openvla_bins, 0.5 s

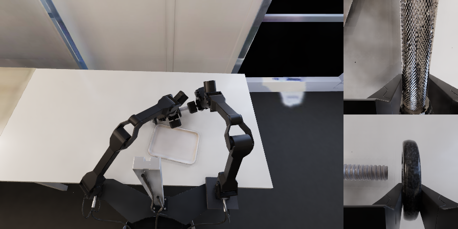R 168 -62 1057, -13 -2 99, 94 -32 12, 11. L 2 -11 1091, 4 9 99, -29 -95 10, 21. Camera 985, 2 -50 -86

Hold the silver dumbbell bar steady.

126 127 134 128 128 128 0 126 128 126 131 136 123 5
